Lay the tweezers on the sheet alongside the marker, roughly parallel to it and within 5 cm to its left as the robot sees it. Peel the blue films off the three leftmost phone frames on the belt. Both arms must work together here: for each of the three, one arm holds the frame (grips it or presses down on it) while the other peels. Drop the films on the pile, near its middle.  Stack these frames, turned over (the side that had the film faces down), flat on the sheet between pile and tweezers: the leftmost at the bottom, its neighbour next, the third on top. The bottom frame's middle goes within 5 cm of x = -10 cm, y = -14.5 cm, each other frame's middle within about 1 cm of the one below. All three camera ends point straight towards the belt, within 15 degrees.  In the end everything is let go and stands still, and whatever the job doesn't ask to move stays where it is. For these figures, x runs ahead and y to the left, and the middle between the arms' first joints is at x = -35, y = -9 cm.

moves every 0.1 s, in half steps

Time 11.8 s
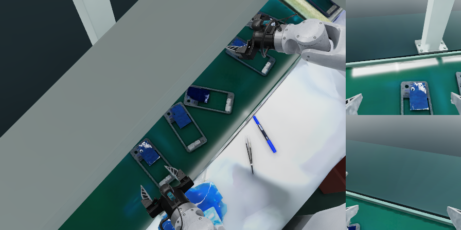C575 R545797393424556533541503591082e667750343 L490801287449558563577498564083e551783176

R505508481494506496478 L498506501496510500500
R509514464488514492478 L499512503492518501500
R512520444487514490488 L494514500490520502500
R514524432487512490500 L496514500490522502500e432440469
R511522442491506493500 L493508499491516504500e437440471
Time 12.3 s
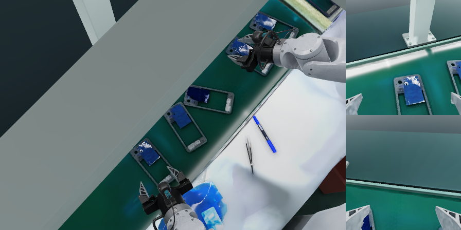C575 R548801382432564535552508585061e668751342 L490804287460562567586501551083e542775172

R512520444491506493500 L492510497489518504500
R517524439490512491500 L498510501490520502500
R514522438491510493500 L492510497491516504500
R510522434489508494500 L494510500493518503500e458454493
R514524432488510492500 L494512500492520501500e455450496
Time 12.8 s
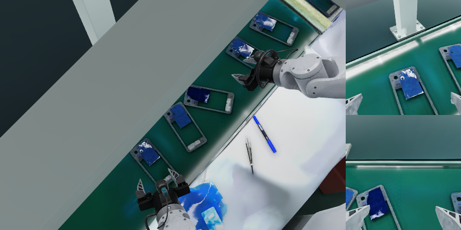C575 R552806370440571536560511579061e669753341 L490806288470566569593505537083e532765169

R511522435489508494500 L490510497490516502500
R513524435489508494500 L493508499491516504500
R516526431488510492500 L496510501490520502500
R512524433491508493500 L494508500492518501500
R510524434489508494500 L491508499493516503500e475472508
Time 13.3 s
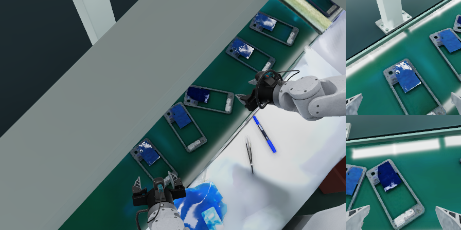C575 R556811355448578536568513572061e668758339 L489809288481571567598508519083e525759171

R512526428486510493500 L494510500491518504500e474472510
R511524435489508494500 L493508499491518504500
R510524434489508494500 L494506500492518501500
R515528429488510492500 L494510500492518501500
R511524431488508492500 L493508503494516502500
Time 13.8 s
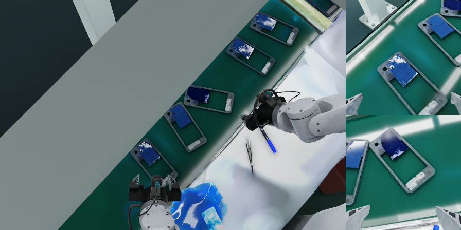C575 R560818338458585533577514562061e664766335 L489812288492577564599511500083e520754175

R512526433486510493500 L497510503492520501500
R511526431486514491500 L497512503490524502500
R508520449489508494500 L493506505494514502500
R501516454489508494500e477510501 L495506504492516501500
R509522453487514490500e470510501 L500512504489524500500
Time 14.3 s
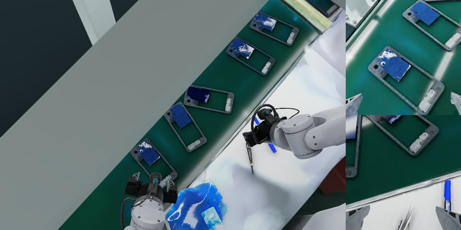C575 R563823326467590528584514553061e659772332 L489815287501581558598511483083e517753179

R504518455486514491500 L494512507490526502500
R505518459485514489500 L494514507488526503500
R504516466486516491500 L496512506488526503500
R501510482489516489500 L496510506490528502500
R501510487489516489500e454462540 L495512504490528502500
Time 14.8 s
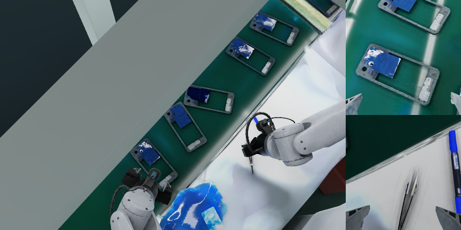C575 R566829314482597517593511536061e648769337 L488818288515587546589509455083e512751190

R499508492492514490500 L493514505488526503500
R499510492489514489500 L496514506487526501500
R500512485487514488500e468486513 L497512508489526500500
R498506494493510494500 L496506506494516502500
R495504498496508495500 L498506505494514502500
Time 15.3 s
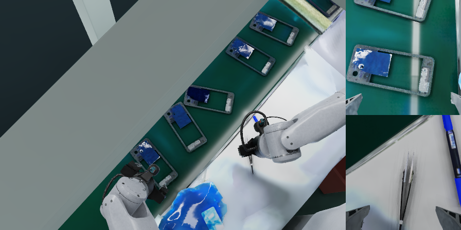C575 R566831311492599509597506524061e641765341 L487821289522591535578505437083e509750200

R499510492491510493500e480484510 L498510501492518501500
R499510492491510493500e480478515 L498508505492516501500
R498506501493510494500 L497508503492516501500
R499508496493510494500 L499510503492518501500
R497508493491510493500 L499510503494516500500e494484533
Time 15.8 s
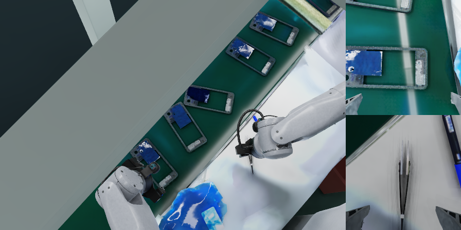C575 R566834309499600501599501514061e638763343 L487824289526593524567500426083e508749207

R500506494494506496500e485484510 L500504504496508501500e495484519
Re489482511 L494500502
R499498507
hold
hold
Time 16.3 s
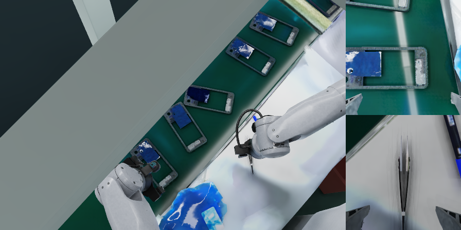C575 R566834309500600500599500512061e636761344 L487824289526594522565500424083e508748209

hold
R501512497500500500472 L506510500500502500460
R500526496500500500472 L512520497500502500460
R503530492499500498484 L517528495499500498472
R503528492e484486509 L519530494499500498491
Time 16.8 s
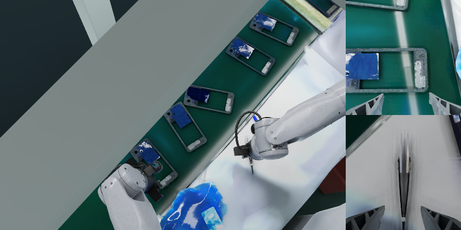C575 R566839307500600499599500512033e635762343 L488827289526594523565500424041e508749209

R502526495e483480511 L517528495
R500520506 L517528495
R499520503 L517528495
R499520498 L519528494e501500497
R501520497e488492503 L517528495e499498498
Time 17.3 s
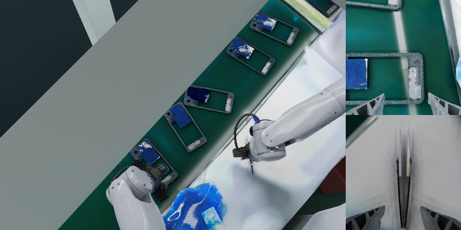C575 R566844307500600500599500512033e633760344 L492834289527594523565500424040e509751209

R503520497e487488505 L512522493
R500510504502500499468 L511518496
R498502501502500499468 L513522495
R497500499500500500483 L509516494
R500500500500500500495 L509514496
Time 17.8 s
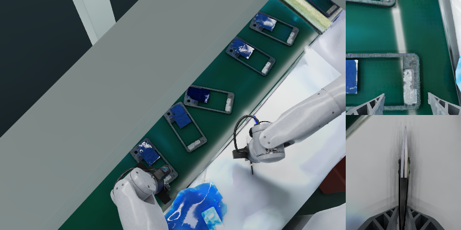C575 R567846307500600500599500512006e631759345 L494838288526594523565500424040e509752208

R500500500500500500495e492486507 L510514498
R500500500500500500495e490482508 L512514497
L510514498
L510514498
L511514496
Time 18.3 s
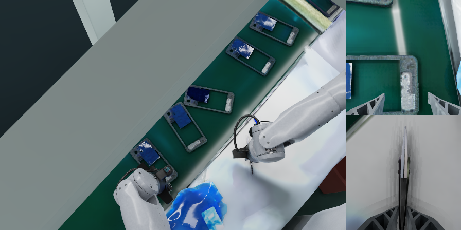C575 R566846308500600500599500512006e630757345 L496840288526594523565500424040e510753208

L507510497
L505506496
L503504497
L503502497
L501502497
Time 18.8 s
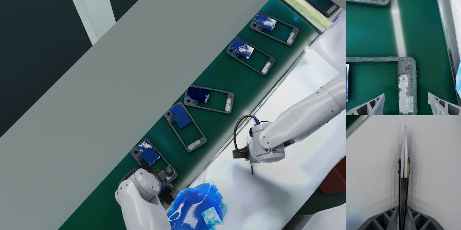C575 R567846307500600500599500512006e630757346 L497841288527594523565500424040e510753208

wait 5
R500484500 L503512501
R500468500 L506524504
R501460508501494502495 L512528508
R504460516501486502495 L512528508
R512470525500484500495 L510528509
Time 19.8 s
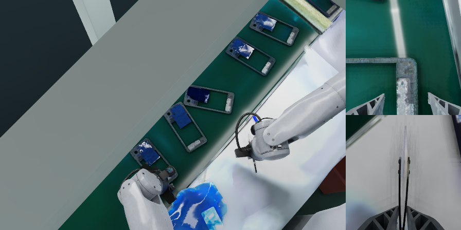C575 R568839309500600500598500520006e632753348 L498847289526594522565500424040e511756210

R515478533500484500495e522462517 L512528508
R520490539500484500495e526464516 L509522507
R519498542503484501495 L509516505
R521506537503486501495 L504508505500498500460
R518510529500484500495 L504502505500498500460
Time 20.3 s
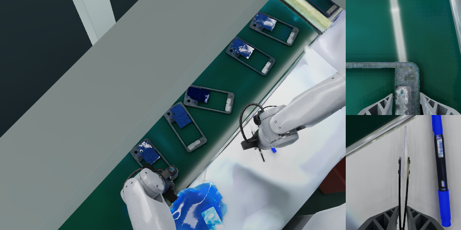C575 R572838316500600499594501535006e638747350 L499851290526594523566500424023e512758212

R516514524500484500495 L503500503500500500475
R511518522502484499495 L503500501500500500479
R509520516502484499495 L503500501500500500479
R504520511500486500495 L503500501500500500479
R505512507500492500495
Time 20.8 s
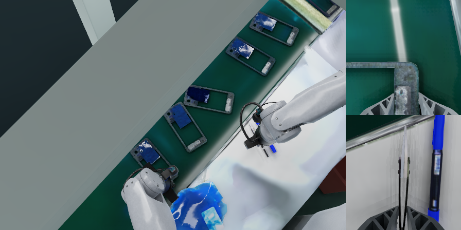C575 R574842320499600499588501548006e640747351 L499851290526594522566500425022e512758212

R504512505
R503514503
R505516502
R504516500
R504516499
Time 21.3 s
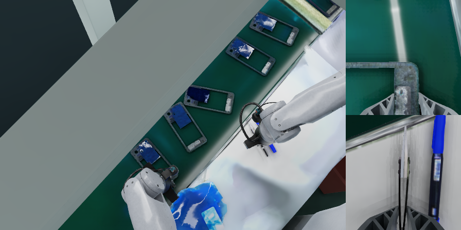C575 R574844320499600500588501548006e640747350 L499851290526594522566500425022e512758212

R502512499
R502506499500500500515
R503504501500500500515
R504502500499500498511
R504502500
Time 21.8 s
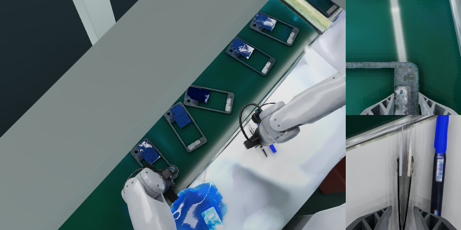C575 R574845320499600499588501548020e639748350 L499851290526594522566500425022e512757212

hold
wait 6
R500488500 L500486500
R500476500 L500472500
R494462500494500511500 L501448504510498492490
R491454499487500522500 L504430509519496484490
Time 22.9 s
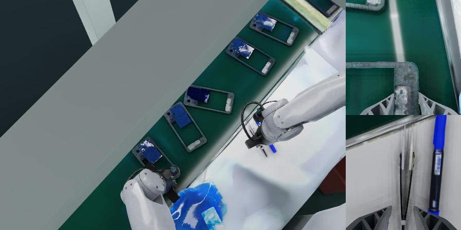C575 R574841319495600495587507549020e643746351 L501845290530592526566500425022e511756208

R493450503483500528500 L509426507523494478490
R491452504480502530500 L523430508526494474490
R484454504480504530500 L535442507526492474490
R482458503480502532500 L544448508526492474490
R478462498480502532500 L553456509528494474490
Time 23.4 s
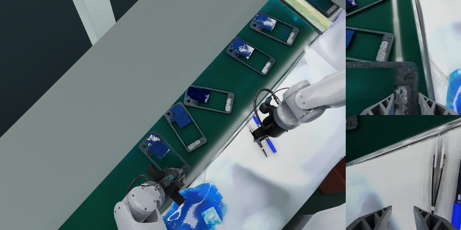C575 R568829318467592477580540544020e659739350 L510829293548573549570501429022e512755197

R474468500480502530500 L554462511528494474490
R468472496480502530500 L558466511526494472490
R468478500481502529500 L560466510526492472490
R466480496480502530500 L560466510526492472490
R462484498479502528500 L559468508526494472490
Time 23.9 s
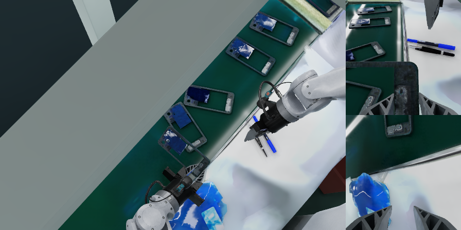C575 R558821316443572461565569532020e665739348 L526819296559545567575500434022e516759188

R464486495479500528500 L558464509528494474490
R460484490480500530500 L557462507527494472490
R461484490480500530500 L554458500526494472490
R462482487478500530500 L551452497526492472490
R462482487480500530500 L546446490526492472490
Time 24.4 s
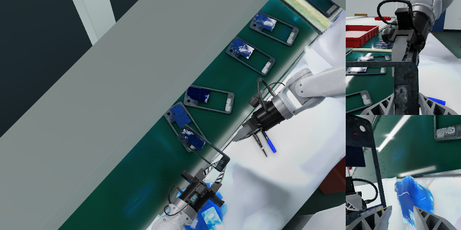C575 R549816314427547450544588518020e662743348 L539809298562514577578497438022e521763183

R464482484480500530500 L542446485526494472490
R467480483479500528500 L532448483524494475490e527516476
R474484483483500522500 L524454484522494478490e524514480
R478486487488500518500 L516460487517496483490
R474480484484500524500 L514466488517496484490
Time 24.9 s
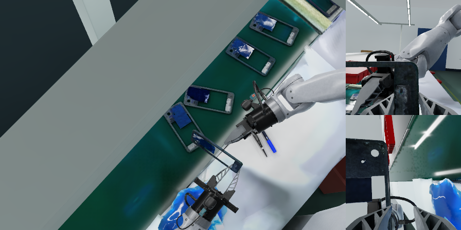C575 R540810311418517445519598501020e655751347 L548796293558483580580492441022e526766177

R471474481479500528500e473546485 L511466489520494481490
R479484480484498519500 L509484494510498487490
R488490486490500513500
R490490491492500512500 L494496502
R491490493492500512500 L494496502
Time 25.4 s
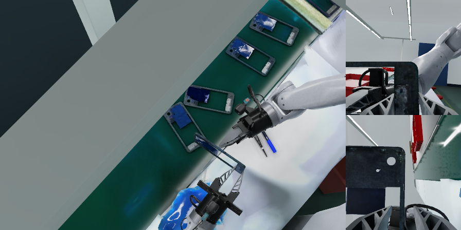C575 R536805308417497444503599490020e651758345 L549793292555474579580490441022e528767177

R493494494495500509500 L494496502
R498500494 L496496501
hold
hold
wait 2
R491498493
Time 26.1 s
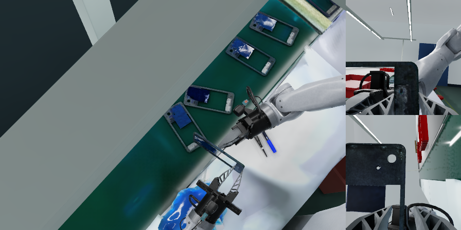C575 R535805307417494444501599488020e649760344 L549793292555474579580491441022e528767177

R481496486
R475494482
R475492482499500498500
R478492483
R481490486
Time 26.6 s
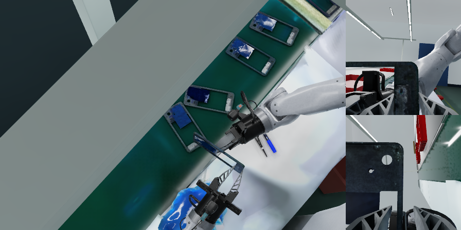C575 R530805304417495445502599488020e647761343 L549793292555474579580491441022e528767177

R488492492498500501480
R494494496499500503480
R497496499501500502493
hold
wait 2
L502500499500500500532
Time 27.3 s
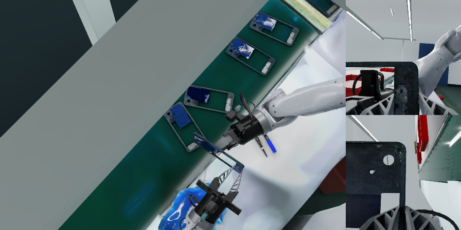C575 R529804303417495445502599488005e646761343 L549792292555474579580491441025e528767177

L501500497500500500532
L493502488491500493525
L483502479480502487506
R500500500504500505496 L475506480474504484500
R500500500508502510496 L468510485474504483500
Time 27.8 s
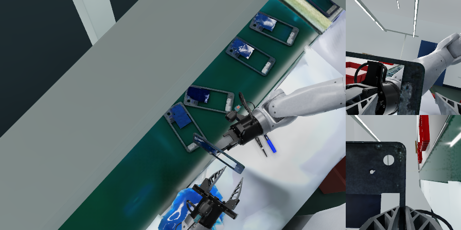C575 R529804303417494445499600490005e645762343 L545793289554480582577474442053e526763174

R501502502511502517496 L466512501474504483500
R502504499515502520496 L466516512472504483500
R500506500515504522496 L469510519474504483500
R500504500515504522496 L470506521474502483500
R500506500517502521496 L470500521474502483500
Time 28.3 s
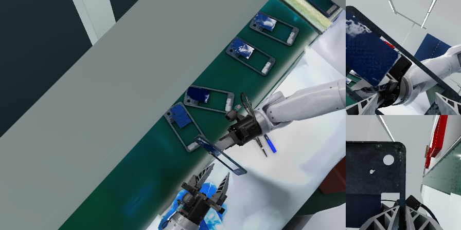C575 R529803303418485445479598505005e643765341 L537795293555492583568447450053e523761176

R503504501515502522496 L469498519474504483500
R501504502515504522496 L471492518474504483500
R502506499515504520496 L473490519476502484500
R502504499510502513496 L484492513486502491500
R500506500508500510496 L488492509488502492500
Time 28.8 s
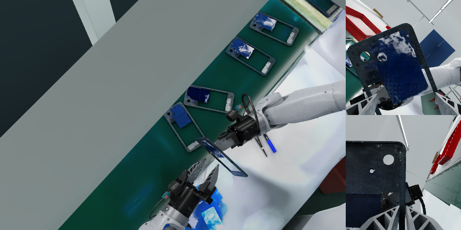C575 R529803303420478444463591517005e640767340 L531794296556500583559430460053e521759179

R500504500508500510496 L488492509486502491500
R500502500506502510496 L487492510488502492500
R503502501506502509496 L488492509489500494500
R502506499504500505496 L494496507491500495500
R503504501504500505496 L495494504491502493500
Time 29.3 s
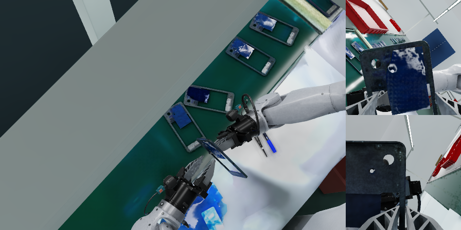C575 R529803303422475443455586523005e638769339 L529792298558505581552421468053e519758180

R503504501506502509496 L491492506486502491500
R501504502506502509496 L492492507486502491500
R500504500 L497494503494502496500
R502504499
R502504499
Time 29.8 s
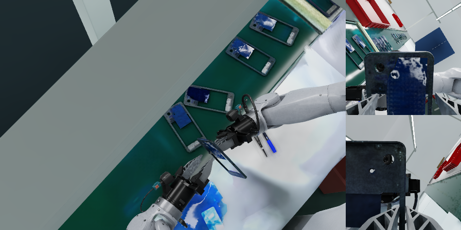C575 R529803303422473443452583526005e637769338 L528790299559508580548416473053e518757182

R502504499
R503504501
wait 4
L504502511
L508502520
L512500523498498501500
L511500522
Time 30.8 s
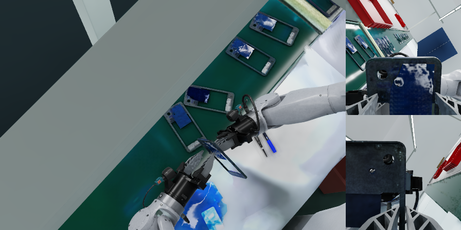C575 R529803303422473443452584526005e637769338 L529791302558510581549417474053e518758183

L513496516
L510496513
L505496507
L503496501
L503496501499500498460
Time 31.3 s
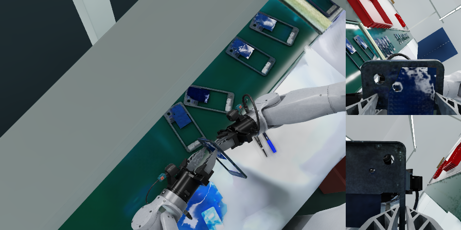C575 R529804303422473443452584526005e637769338 L531791304559510581549416475048e518759184

L501496502499500498460
R500498496 L498500501500500500460
R499498496 L500498500500500500460
R499498498 L500498500500500500460
L496498495
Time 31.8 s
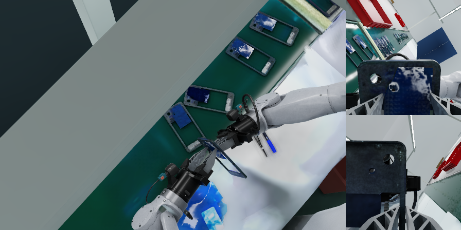C575 R529804303422473443452584526005e637769338 L531791304559509580548416475043e518759184

L492498490
L488498487502496499490
L486500486502494499490
L486500486502494499490
L492500486503494497490
